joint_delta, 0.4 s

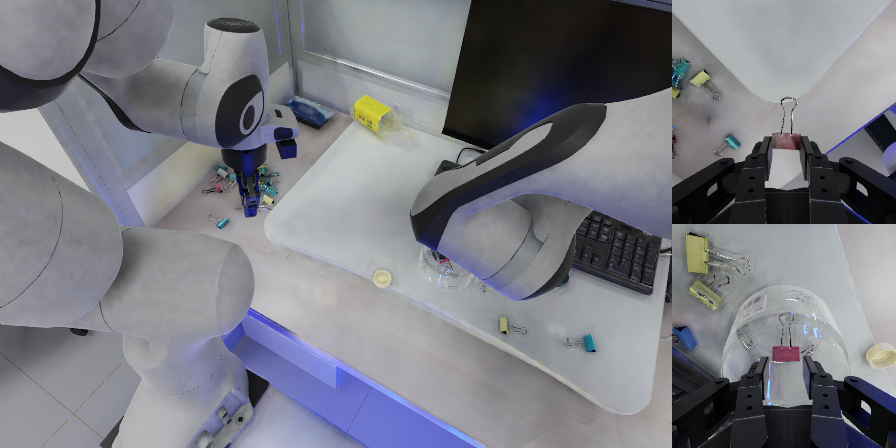R joints 12 12 34 -147 45 181 76, 389 42 116, 21 35 -91, -85 53 0, 31. L joints 23 -24 -7 -169 3 142 12, 288 403 146, -8 6 -99, -68 -73 1, 25. Camera -112 -7 735, 56 31 -76, 48 -87 0

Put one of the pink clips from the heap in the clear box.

R507452484500481458524508 L464467456502483472443475
